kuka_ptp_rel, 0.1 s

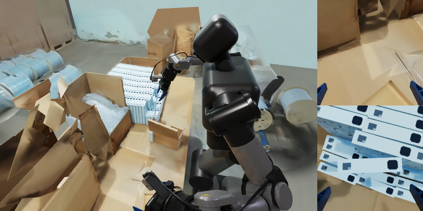R joints -1 -73 -2 -121 114 -69 99, 361 -342 186, 39 15 -91, 36 -93 0, 101. L joints 30 24 54 -124 -86 -79 -37, 244 403 239, 75 -34 -57, -41 -91 1, 101. Camera 122 712 909, 18 -78 -60, -97 -22 0

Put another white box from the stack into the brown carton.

R: PTP_REL {A1 -1.11, A2 0.41, A3 1.10, A4 0.62, A5 0.57, A6 0.00, A7 0.04}
R: GRIP(100.8)
